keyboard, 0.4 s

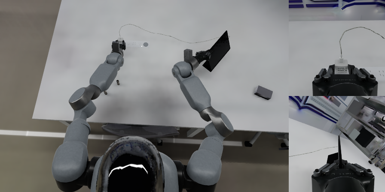R 427 1035 687, 75 24 61, 62 -56 -55, 7. L -159 1182 858, 2 50 86, 100 1 -4, 36. Camera 1240, 1 94 35, 100 -1 0

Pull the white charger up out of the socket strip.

R> x7 L> d4 r10 s30 x36
